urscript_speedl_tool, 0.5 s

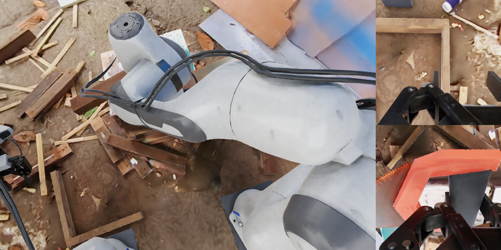R -108 743 338, 2 100 2, -96 3 -27, 40. L -570 900 87, 20 84 -50, -93 0 -37, 65. Camera 1187, 0 95 32, 100 0 0

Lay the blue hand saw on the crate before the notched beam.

speedl(in_tool([-0.013, 0.167, 0.100, 0.07, -0.02, 0.01]), a=5) # right
rq_move(253) # right
speedl(in_tool([0.000, 0.000, 0.000, 0.00, 0.00, 0.00]), a=5) # left
rq_move(63) # left
